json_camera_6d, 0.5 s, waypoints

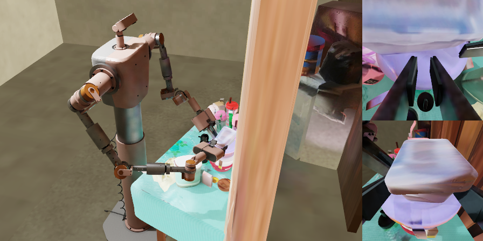R 211 133 1889, 57 -26 78, 81 34 -48, 78. L 195 91 1959, 55 83 2, -63 44 -64, 15. Camera 1394, 0 -83 -56
{"right": {"position": [0.211, 0.133, 1.889], "rotation": [0.136, -0.904, -0.405, 0.812, 0.336, -0.477], "gripper": 0.078}, "left": {"position": [0.195, 0.091, 1.959], "rotation": [0.541, -0.341, -0.769, -0.634, 0.437, -0.639], "gripper": 0.015}}

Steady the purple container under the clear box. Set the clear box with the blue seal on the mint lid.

{"right": {"position": [0.212, 0.132, 1.891], "rotation": [0.138, -0.907, -0.398, 0.812, 0.334, -0.478], "gripper": 0.067}, "left": {"position": [0.195, 0.091, 1.959], "rotation": [0.541, -0.341, -0.769, -0.633, 0.437, -0.639], "gripper": 0.015}}
